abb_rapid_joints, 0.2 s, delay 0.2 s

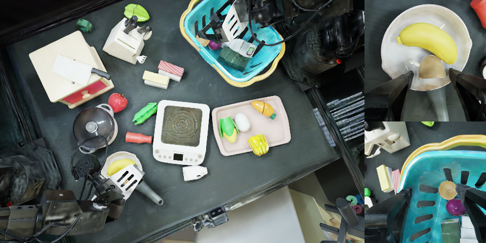R joints -24 -23 56 -46 15 83, 167 -173 129, 45 56 -69, 51 -80 -32, 61. L joints -32 3 39 17 49 -154, -123 190 33, 18 -12 -98, 33 -93 18, 51. Camera -105 26 714, 11 -6 -99, -40 -92 1
T_ROB_R: MoveAbsJ [-23.5,-22.5,56.5,-46.4,15.1,82.9], vmax, fine, tool0;
T_ROB_R: g_MoveTo 61.0;
T_ROB_L: MoveAbsJ [-31.5,2.8,39.4,17.0,48.6,-154.3], vmax, fine, tool0;
T_ROB_L: g_MoveTo 50.9;

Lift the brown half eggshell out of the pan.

T_ROB_L: MoveAbsJ [-31.3,2.6,39.6,17.1,48.5,-154.3], vmax, fine, tool0;
T_ROB_L: g_MoveTo 10.5;
